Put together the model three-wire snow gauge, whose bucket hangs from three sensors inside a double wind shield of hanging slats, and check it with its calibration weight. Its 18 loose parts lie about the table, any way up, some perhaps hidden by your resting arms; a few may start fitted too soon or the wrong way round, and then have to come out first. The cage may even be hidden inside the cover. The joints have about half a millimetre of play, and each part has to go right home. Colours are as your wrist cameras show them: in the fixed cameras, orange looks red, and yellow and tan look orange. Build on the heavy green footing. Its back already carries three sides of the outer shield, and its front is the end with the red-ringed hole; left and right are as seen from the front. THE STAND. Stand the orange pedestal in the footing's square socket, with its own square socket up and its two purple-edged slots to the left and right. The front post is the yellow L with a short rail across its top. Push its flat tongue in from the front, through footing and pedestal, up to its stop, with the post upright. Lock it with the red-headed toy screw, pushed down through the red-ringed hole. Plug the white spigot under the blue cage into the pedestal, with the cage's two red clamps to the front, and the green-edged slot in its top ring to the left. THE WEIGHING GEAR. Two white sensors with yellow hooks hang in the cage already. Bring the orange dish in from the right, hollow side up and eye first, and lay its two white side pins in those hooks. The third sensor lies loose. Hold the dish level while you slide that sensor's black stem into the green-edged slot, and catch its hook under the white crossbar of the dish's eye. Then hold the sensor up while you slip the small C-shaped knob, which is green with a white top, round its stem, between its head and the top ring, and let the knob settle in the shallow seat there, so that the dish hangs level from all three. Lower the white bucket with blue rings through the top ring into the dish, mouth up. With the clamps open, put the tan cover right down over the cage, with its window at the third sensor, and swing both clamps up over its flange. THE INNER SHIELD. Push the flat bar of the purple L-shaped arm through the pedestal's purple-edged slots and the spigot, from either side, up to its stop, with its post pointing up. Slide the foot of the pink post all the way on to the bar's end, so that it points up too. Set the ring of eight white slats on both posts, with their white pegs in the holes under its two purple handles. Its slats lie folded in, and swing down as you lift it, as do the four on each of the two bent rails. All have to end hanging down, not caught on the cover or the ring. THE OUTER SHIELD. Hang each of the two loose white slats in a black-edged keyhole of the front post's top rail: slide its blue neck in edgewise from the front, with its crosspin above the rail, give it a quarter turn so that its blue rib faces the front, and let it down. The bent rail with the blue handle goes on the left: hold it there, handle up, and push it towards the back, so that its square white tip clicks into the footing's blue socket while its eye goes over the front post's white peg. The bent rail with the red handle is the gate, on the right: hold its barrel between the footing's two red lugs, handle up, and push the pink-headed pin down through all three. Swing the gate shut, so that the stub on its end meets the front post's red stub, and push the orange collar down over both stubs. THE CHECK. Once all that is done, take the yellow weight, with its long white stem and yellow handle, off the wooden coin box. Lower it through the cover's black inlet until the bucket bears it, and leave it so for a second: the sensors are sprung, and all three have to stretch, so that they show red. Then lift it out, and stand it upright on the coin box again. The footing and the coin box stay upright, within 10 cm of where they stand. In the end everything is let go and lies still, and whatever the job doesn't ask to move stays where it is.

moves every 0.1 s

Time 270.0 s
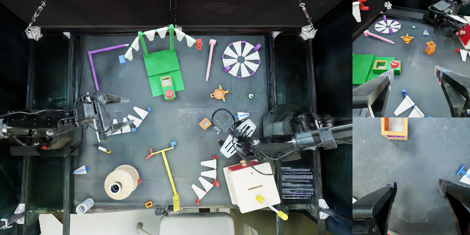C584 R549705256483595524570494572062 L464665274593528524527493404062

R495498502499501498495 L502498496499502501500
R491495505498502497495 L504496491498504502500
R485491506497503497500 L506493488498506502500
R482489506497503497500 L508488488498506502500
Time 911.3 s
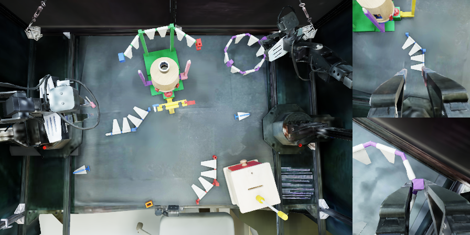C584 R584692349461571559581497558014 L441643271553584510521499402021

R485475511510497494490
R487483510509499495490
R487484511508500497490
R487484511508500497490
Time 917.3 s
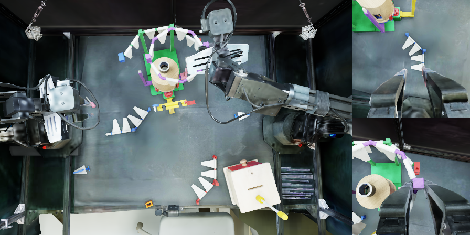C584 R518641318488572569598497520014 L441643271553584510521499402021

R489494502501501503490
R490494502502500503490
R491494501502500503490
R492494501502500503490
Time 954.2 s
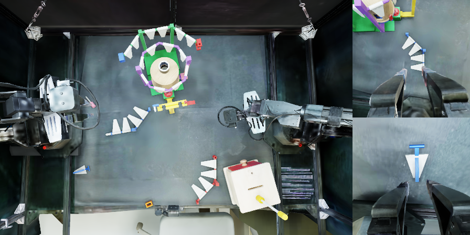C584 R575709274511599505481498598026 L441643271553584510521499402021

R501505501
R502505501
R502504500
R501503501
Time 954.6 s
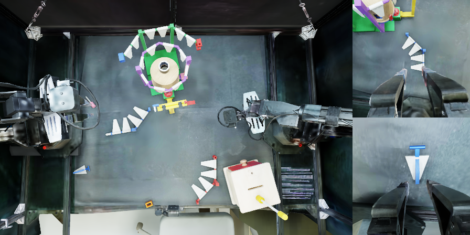C584 R575711274511599505481498598026 L441643271553584510521499402021

R501504501
R501504501
R501504501
R502505501
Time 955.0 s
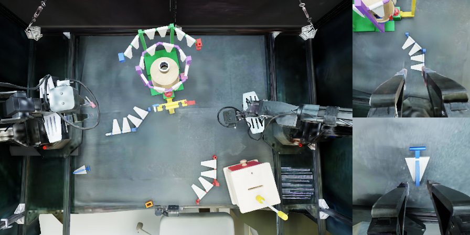C584 R575712274511599505480498598026 L441643271553584510521499402021

R501505501
R501505501
R501503500
hold
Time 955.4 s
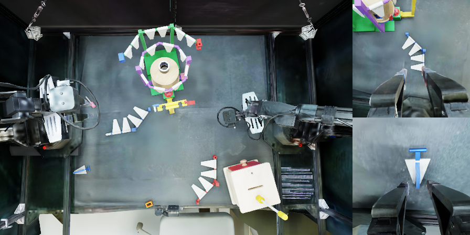C584 R575713274511599505480498598026 L441643271553584510521499402021

hold
hold
hold
R500500500500500500474
R500500500500500500474
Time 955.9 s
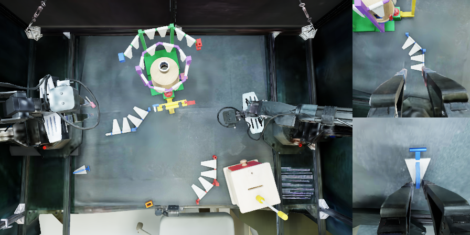C584 R575713275512599505480497598009 L441643271553584510521499402021

R500500500500500500488
hold
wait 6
R500485501
R500470501
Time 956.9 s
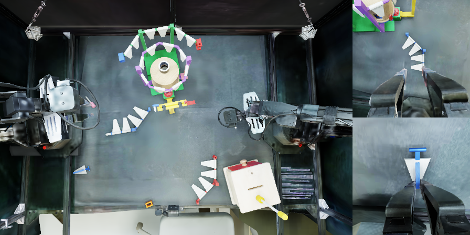C584 R576711274513599505480498598005 L441643271553584510521499402021

R494465513506503504496
R487468524511505509496
R486479525512505510496
R487487522511505509496
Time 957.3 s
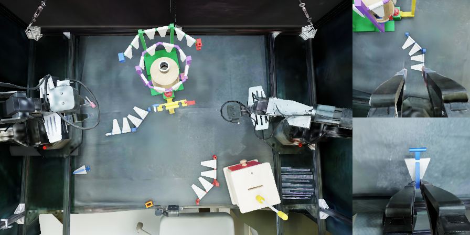C584 R574703280506599515486486598005 L441643271553584510521499402021

R487491520509504509496
R488492519509503508496
R491494514506503506496
R492494513506502506496
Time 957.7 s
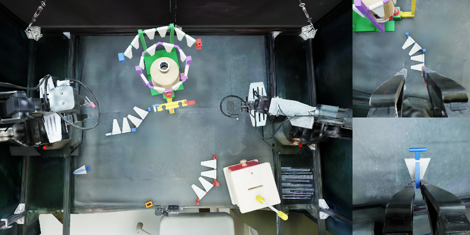C584 R571701286499597523491477597005 L441643271553584510521499402021

R491493515507503507496
R491493516508503508496
R491493516508503508496
R494495512506502506496
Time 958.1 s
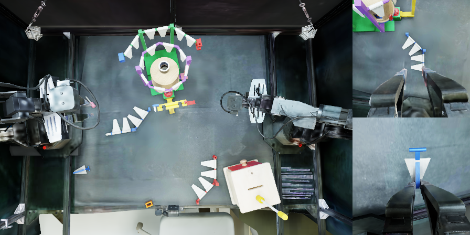C584 R568700290492595531497468595005 L441643271553584510521499402021

R493494512505502506496
R492492513506503508496
R491490515507503509496
R490491515507502509496
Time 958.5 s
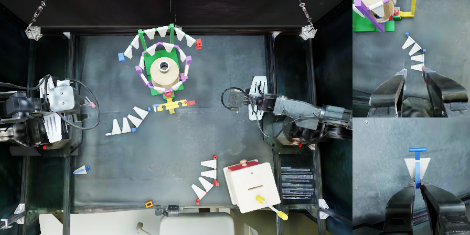C584 R566697295484591538503462593005 L441643271553584510521499402021

R493493511505501506496
R489488514507502510496
R485483520510503515496
R480478522512502519496
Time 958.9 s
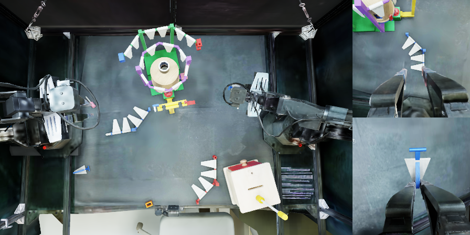C584 R561694300474585546512455589005 L441643271553584510521499402021

R479475521512501521496
R478473516510499521496
R478472513509498521496
R478471507508496521496
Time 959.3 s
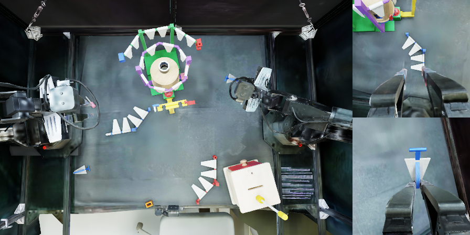C584 R554685305453569555524450583005 L441643271553584510521499402021

R478470503507494521496
R478471496505492521496
R479471492504490521496
R480475483501487519496
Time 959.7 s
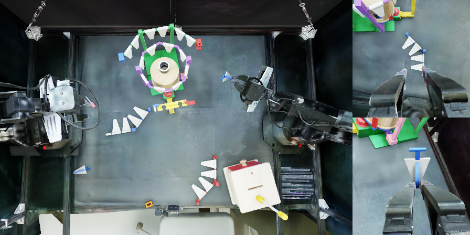C584 R547675303432552552529454584005 L441643271553584510521499402021

R483477477499486517496
R488484478498488512496
R493491481497490508496
R495494483496492505496
